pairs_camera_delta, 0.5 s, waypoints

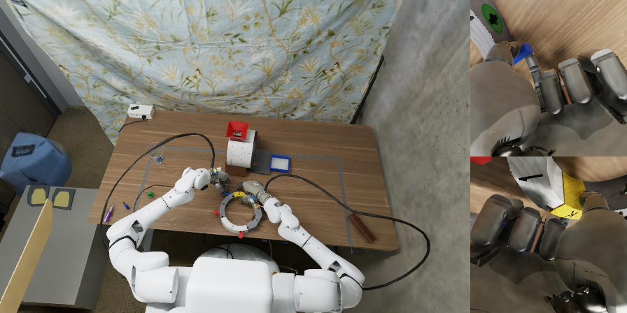R 13 193 1412, -48 47 74, 4 86 -52, 21, tips -34 -157 232, -32 -188 233, -9 -152 134, 12 -153 130, 32 -157 124. L -51 186 1416, 3 81 59, 18 -59 79, 10, tips -49 158 224, -50 179 226, -23 155 127, -2 156 126, 18 164 119. Camera 1329, 1 -54 -84

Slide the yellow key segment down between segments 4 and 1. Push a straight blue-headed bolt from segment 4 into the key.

R: position x=+2 y=+0 z=+0 rotation rx=+0.0 ry=+0.2 rz=+0.0 grip=-21 thumb thumb_x=+0 thumb_y=+0 thumb_z=+0 index index_x=+0 index_y=+1 index_z=+0 middle middle_x=+0 middle_y=+0 middle_z=+0 | L: position x=+2 y=+0 z=+0 rotation rx=+0.2 ry=-0.1 rz=+0.1 grip=-7 thumb thumb_x=+0 thumb_y=+0 thumb_z=+0 index index_x=+0 index_y=+0 index_z=+0 middle middle_x=+0 middle_y=+0 middle_z=+0
